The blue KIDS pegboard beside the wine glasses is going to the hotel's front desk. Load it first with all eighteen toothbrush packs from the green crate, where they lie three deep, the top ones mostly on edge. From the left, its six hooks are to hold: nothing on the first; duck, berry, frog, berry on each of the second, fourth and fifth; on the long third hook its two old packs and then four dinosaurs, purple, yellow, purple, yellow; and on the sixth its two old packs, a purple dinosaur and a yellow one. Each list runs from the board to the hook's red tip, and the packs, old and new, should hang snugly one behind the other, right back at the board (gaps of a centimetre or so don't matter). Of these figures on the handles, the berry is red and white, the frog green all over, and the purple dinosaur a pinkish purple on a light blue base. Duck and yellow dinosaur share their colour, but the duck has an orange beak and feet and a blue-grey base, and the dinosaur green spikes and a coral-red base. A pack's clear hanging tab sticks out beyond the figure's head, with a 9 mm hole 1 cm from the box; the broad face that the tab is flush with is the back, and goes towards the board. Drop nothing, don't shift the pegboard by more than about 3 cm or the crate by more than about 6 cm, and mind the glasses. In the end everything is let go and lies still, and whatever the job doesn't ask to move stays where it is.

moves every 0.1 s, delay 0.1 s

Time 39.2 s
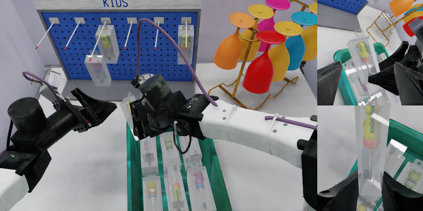C550 R478646362441561553578525557029 L460627365559514580563430466083

R489468506511494513490 L511505500492505495500
R493471504509495511490 L510505502494504496500
R495474503507496510490 L510503503495503496500
R496475503507497509490 L509501503496503497500
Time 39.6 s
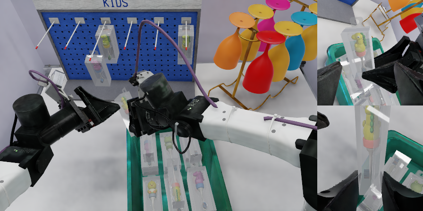C550 R477644362438557553576526560029 L462629365561518577560426470083

R497476503506498508490 L508498501499503498500
R495480503505498507490 L507494500501503499500
R495488503504499505490 L506494499502503500500
R497498502 L506494499
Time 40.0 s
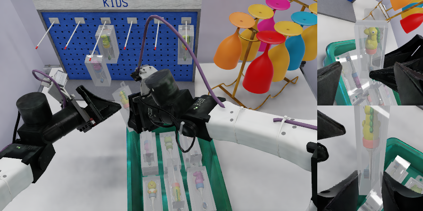C550 R476637363432549555572528563029 L462630366562519577559424472083

R499504501 L506495499
R500504500 L505496499
R500503500 L505497498
R500503500 L503498499
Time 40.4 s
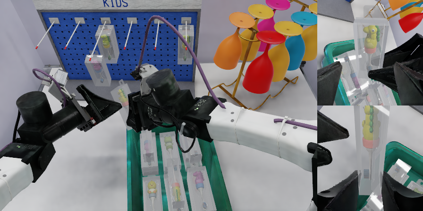C550 R476638363432548555572528564029 L463629366563518576558424470083

R500503500 L502499499
R500503500
R500503500
R500503500
R500502500
R500502500
R500502500
R500502500
R500503500 L503501505
R500502500 L506502509
R500502500 L509503513
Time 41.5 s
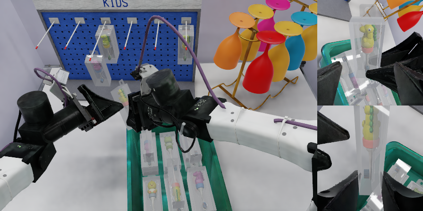C550 R476638363432548556572528564029 L465629366564518575557424469083

R500502500 L509503516501499500500
R500502500 L504500513502498500500
R500502500 L503498513503497500500
L503497512503497500500
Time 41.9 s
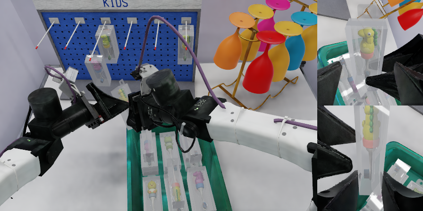C550 R476638363433549556572528563029 L468630369565518573557425467083

L504498513502497500500
L502499511501497500500
L500500510501497500500
L500499510501497500500
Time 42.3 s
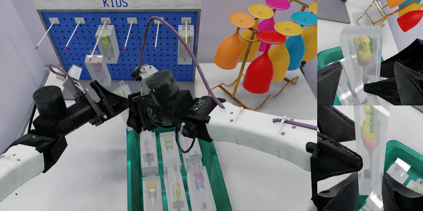C550 R476639363433549555572527563029 L470630371566517574557425466083

L502500511
L503501511
L501501509
L499500507
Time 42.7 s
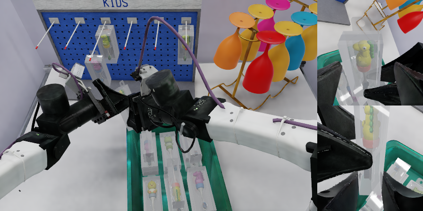C550 R476639363433549555572527563029 L472631373566517573557425466083

L497499505
L497498505
L497499504
L497499504
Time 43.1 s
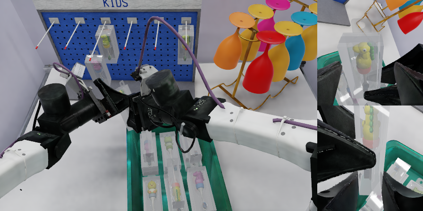C550 R476639363433549555572527563029 L471630373565517574558426466083

L498500503
L498501502
L499501502
hold
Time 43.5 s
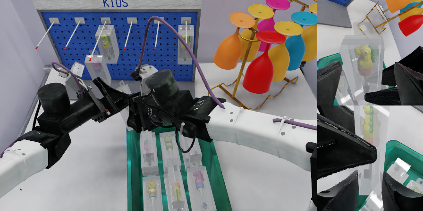C550 R476639363433549555572527563029 L471630374564517575558426467083

hold
hold
hold
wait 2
L500499499501501500460
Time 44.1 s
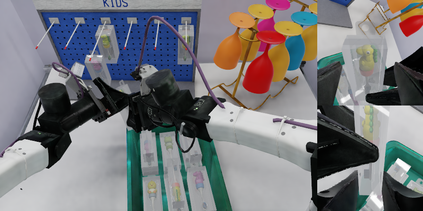C550 R476638363433549556572528563030 L471631374564517575558426467083

L500499499501501500460
L500500499501501500463
L501500499500501500487
L501500499500501500488
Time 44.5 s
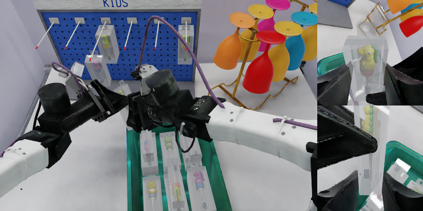C550 R476638363433549556572528563030 L471630374563517576559426467048

L501500499500501500489
hold
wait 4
R500500500499500500525
R500500500499500500525
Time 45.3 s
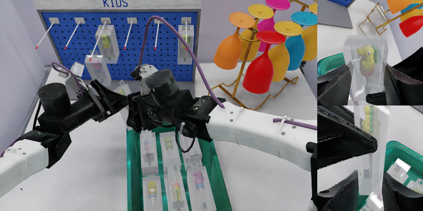C550 R476638363433549556572528563032 L471630374563517575558426467048

R500500500500500500522
hold
R501503499 L498500501
R501503499 L498500501
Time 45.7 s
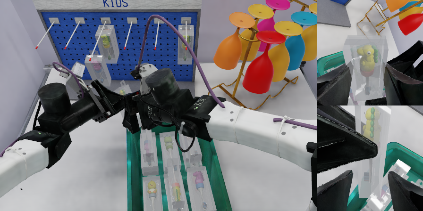C550 R476637364433549556572528563054 L471630374565517574558425466048

R501503499 L498500501
R511497491
R520490483499500499500
R528490477496502496500
R533489473494504494500
R531497474489508490500 L493498503504495505490
R529511475485511486500 L487497505509490509490
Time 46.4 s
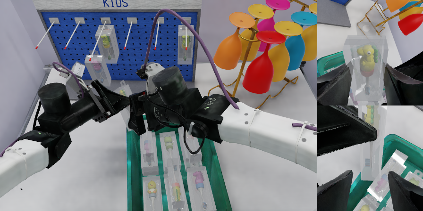C550 R482633358435552555574528561054 L471630374564517575558426467048

R528519477482514482500 L481495506512487514490
R526519476481515481500 L479494504515486516490
R526520477481516480500 L478498503515485518490
R528525477480517479500 L477504504513484519490
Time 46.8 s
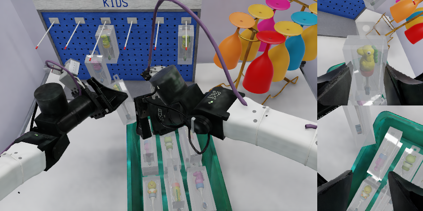C550 R487635353448568552584527548054 L466625377553511584569437465048

R531528476479517478500 L476508504513484520490
R532527475479517478500 L475508504513483520490
R532524474480517478500 L474505504514483520490
R532522473480516478500 L474502504515483520490
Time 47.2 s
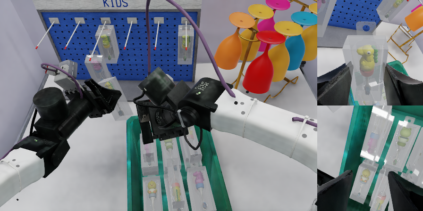C550 R493641347470585542594519529054 L460626379537507593585456469048

R532522472481516477500 L474500504516483519490
R533521472481516477500 L473499504516483519490
R531525475483514479500 L474498503516483519490
R529528477485512481500 L474497503516483519490
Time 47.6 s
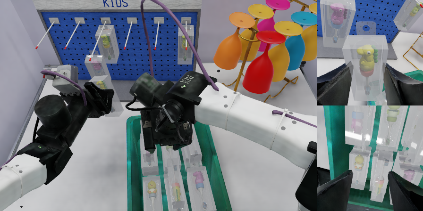C550 R497646342486594530598510516054 L454625381524499597593472476048

R524521482490508486500 L475497504516484519490
R518514487494505490500 L475500504514484519490
R515508490496503492500 L479503508512485517490
R513507491497502493500 L483502510510488514490
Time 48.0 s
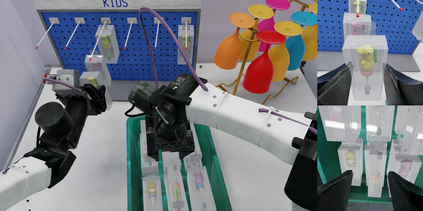C550 R500649339493597525599505509054 L448622383512487599599490487048

R513507491497501493500 L489502508507492511490
R513507492497501493500 L493503507505495507490
R512507493498501493500 L495501506503497505490
R509506494499500494500 L496502508502498503490
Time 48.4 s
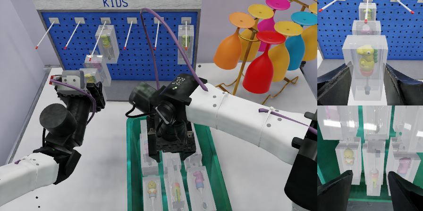C550 R502650338497597523600501508054 L447623387507482598600498492048

R506505497500500496500 L498503509501498503490
R502503499 L497500510
L497497511
L496495509
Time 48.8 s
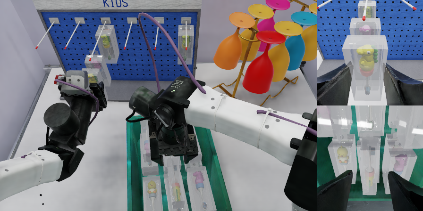C550 R503651337500597523600499508054 L447624389507483598600499493048

L496495506
L496496503
L497497502
L497498502
